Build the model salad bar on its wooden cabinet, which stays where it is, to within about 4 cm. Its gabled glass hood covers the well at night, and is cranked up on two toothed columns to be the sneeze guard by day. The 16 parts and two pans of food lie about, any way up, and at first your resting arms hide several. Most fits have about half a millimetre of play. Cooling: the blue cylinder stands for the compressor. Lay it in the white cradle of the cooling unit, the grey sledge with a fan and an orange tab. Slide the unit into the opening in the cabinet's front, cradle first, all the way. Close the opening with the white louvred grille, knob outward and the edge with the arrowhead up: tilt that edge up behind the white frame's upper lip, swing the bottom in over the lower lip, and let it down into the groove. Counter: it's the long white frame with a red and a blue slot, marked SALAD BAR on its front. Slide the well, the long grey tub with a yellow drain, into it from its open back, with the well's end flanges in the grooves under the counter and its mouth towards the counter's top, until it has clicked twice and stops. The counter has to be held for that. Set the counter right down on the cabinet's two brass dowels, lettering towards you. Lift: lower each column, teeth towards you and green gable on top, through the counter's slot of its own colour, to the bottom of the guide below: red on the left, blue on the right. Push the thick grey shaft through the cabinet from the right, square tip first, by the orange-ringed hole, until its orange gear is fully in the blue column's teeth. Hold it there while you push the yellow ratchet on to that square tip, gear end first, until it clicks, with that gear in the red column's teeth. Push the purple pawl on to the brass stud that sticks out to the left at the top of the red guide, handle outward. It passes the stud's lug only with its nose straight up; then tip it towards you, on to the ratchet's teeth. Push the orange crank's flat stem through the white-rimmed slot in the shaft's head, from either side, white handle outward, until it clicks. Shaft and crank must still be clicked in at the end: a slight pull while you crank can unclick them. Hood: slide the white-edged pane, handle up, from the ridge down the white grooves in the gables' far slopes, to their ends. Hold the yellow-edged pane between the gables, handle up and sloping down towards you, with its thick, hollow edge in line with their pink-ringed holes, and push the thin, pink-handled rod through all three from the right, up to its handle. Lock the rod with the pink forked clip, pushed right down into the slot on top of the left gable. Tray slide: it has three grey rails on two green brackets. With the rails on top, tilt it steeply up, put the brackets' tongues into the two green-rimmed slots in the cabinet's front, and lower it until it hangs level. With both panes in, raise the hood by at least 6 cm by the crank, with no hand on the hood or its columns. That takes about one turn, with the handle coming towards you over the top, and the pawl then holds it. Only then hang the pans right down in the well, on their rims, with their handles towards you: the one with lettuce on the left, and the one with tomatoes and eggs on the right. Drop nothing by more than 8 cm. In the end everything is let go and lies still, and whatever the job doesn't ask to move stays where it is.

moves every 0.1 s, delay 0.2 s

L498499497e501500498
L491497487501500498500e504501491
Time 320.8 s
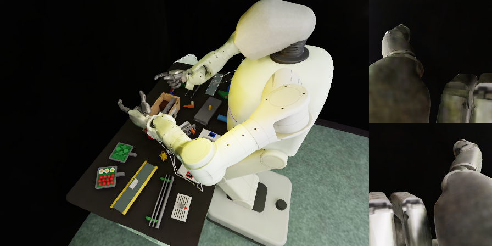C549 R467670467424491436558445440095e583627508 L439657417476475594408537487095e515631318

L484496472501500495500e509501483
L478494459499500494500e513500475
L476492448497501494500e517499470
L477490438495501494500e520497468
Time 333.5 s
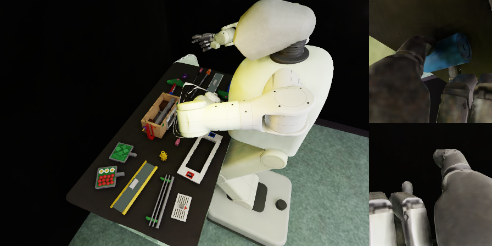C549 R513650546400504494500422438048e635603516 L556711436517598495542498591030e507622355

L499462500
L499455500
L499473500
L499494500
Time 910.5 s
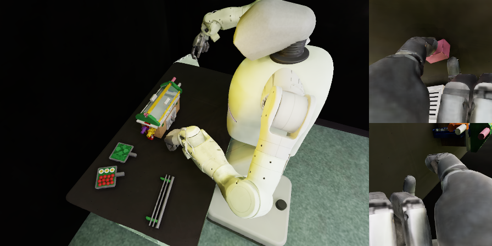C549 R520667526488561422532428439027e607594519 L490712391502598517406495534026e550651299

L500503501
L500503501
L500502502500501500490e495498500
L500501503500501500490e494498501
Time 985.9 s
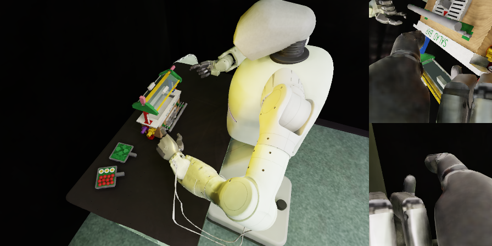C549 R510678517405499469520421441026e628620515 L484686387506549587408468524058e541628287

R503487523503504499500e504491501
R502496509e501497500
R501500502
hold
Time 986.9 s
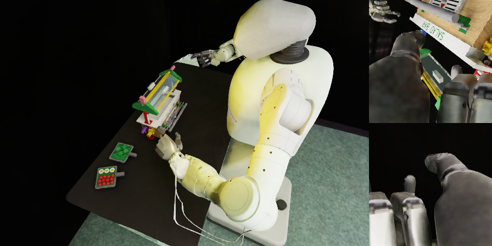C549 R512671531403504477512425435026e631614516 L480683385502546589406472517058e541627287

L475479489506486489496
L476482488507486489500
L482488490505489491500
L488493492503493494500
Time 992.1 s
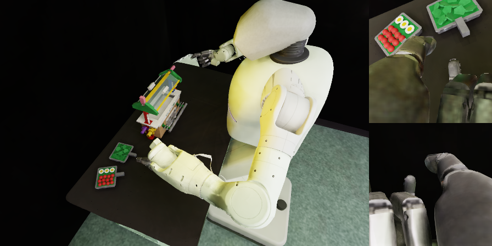C549 R512671531403504477512425435026e631614516 L452694355417528548544586526032e543631287

L500506508513491491500
L501506510514492491500
L501506509514492491500
L500506509514492492500
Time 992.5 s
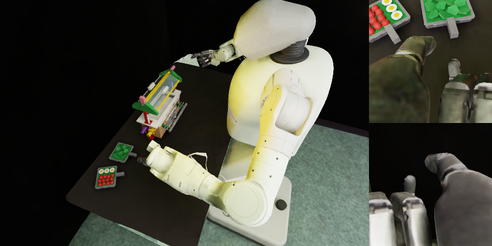C549 R512671531403504477512425435026e631614516 L453697359415530544550572549032e543633289

L499506509515492492500e497504504
L498505509515492492500e496503504
L496504508514491493500
L497505509515492493500
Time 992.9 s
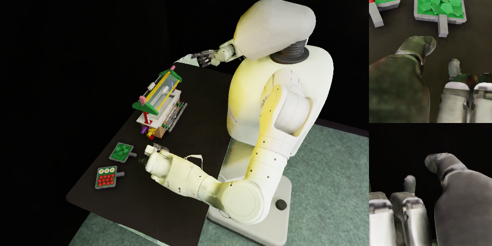C549 R512671531403504477512425435026e631614516 L453699363414532540551552569032e543637291

L497505507514493493500
L498503504509495495500
L497504503507496497500
L496505504508495496500e497502504
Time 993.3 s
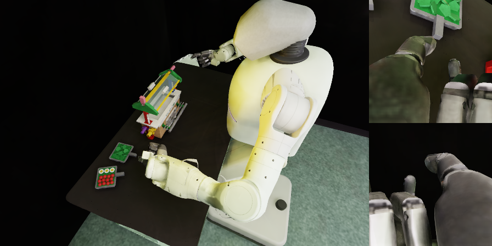C549 R512671531403504477512425435026e631614516 L451701366413533537547532582032e543641294

L497505504509495496500e496502504
L497502502506496498500
L498503502505497498500
L498504501506497497500
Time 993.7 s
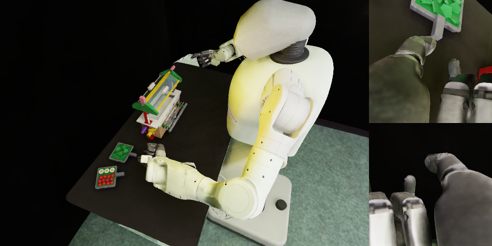C549 R512671531403504477512425435026e631614516 L449702367412533534542520588032e542642295

L498504502506497497500
L498504502505497498500
L498503502504498498500
L498503501504498498500
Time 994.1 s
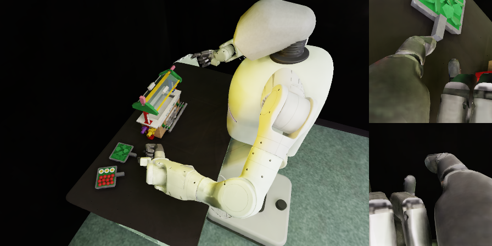C549 R512671531403504477512425435026e631614516 L448704368412533533539512592032e542644297

L498501501503498499500
L498502501503498499500
L498503501504498499500
L498503502505498498500e497500502
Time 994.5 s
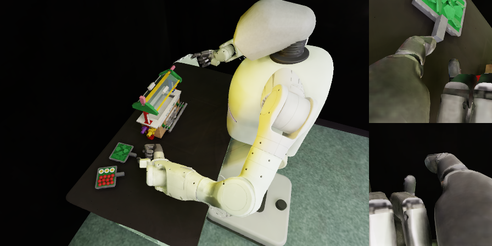C549 R512671531403504477512425435026e631614516 L448705368411533532536506593032e542646298

L498502502504498498500e497500502
L498502500504498499500
L498503501504497498500
L498503501504497498500
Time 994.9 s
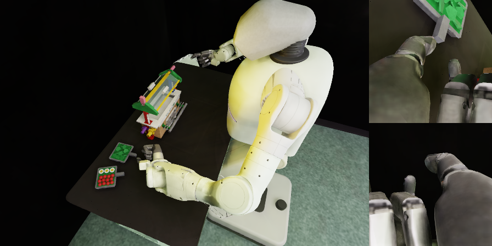C549 R512671531403504477512425435026e631614516 L447706369411534532533500594032e541647299

L498502501504498499500
hold
hold
hold
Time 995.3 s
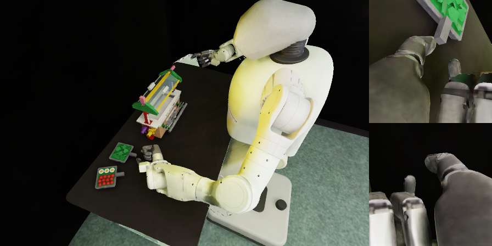C549 R512671531403504477512425435026e631614516 L446707369411534530530494595032e541648301

hold
L496501502
L492502503
L491502503
L492502503
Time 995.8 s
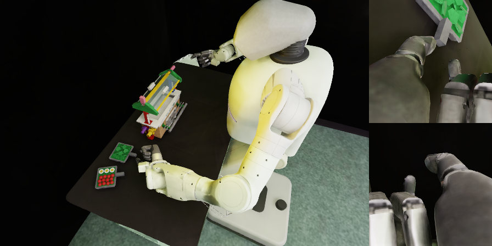C549 R512671531403504477512425435026e631614516 L445707369411534530530493595032e541649302

L493502503
L494502502
L494501502
L497501501
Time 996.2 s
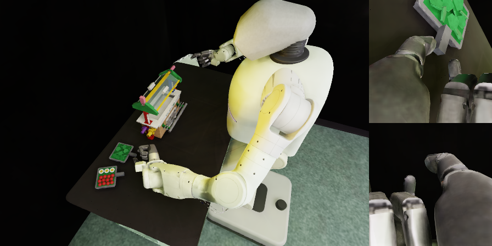C549 R512671531403504477512425435026e631614516 L441708370411534530530493595032e538650305

L497501501
L496502502
L496502502
L497502502
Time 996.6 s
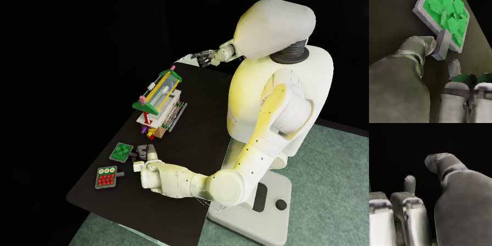C549 R512671531403504477512425435026e631614516 L439708371411534530530493595032e537650307

L497501502
L497501502
L497501501
L497501501
